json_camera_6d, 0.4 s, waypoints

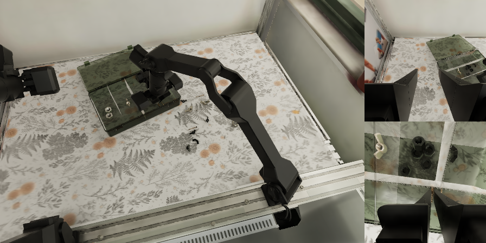R -94 -75 861, -12 43 89, 79 -50 35, 2. L -390 -97 578, -16 -25 95, 98 -17 12, 35. Camera 716, 0 -54 -84
{"right": {"position": [-0.094, -0.075, 0.861], "rotation": [-0.599, -0.749, 0.281, 0.791, -0.502, 0.349], "gripper": 0.002}, "left": {"position": [-0.390, -0.097, 0.578], "rotation": [-0.133, -0.952, -0.276, 0.978, -0.171, 0.117], "gripper": 0.035}}

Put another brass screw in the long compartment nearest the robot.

{"right": {"position": [-0.094, -0.072, 0.866], "rotation": [-0.598, -0.750, 0.282, 0.792, -0.501, 0.349], "gripper": 0.013}, "left": {"position": [-0.390, -0.097, 0.578], "rotation": [-0.133, -0.952, -0.275, 0.978, -0.171, 0.117], "gripper": 0.035}}
